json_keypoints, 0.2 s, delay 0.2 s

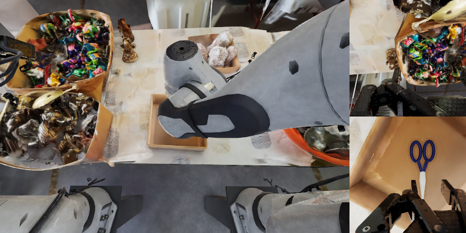R 340 -18 99, 0 0 -100, -54 84 0, 42. L 349 364 400, 49 2 -87, 0 100 2, 88. Camera 70 0 701, 40 0 -92, 0 -100 1
{"right": {"points": [339.4, -17.1, 218.6, 356.4, -43.6, 98.8, 322.9, 8.5, 98.5]}, "left": {"points": [290.8, 361.6, 505.0, 349.2, 417.4, 401.2, 349.6, 309.7, 399.4]}}

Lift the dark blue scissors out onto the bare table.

{"right": {"points": [336.7, -16.0, 198.2, 354.1, -42.9, 78.4, 320.2, 9.8, 78.0]}}
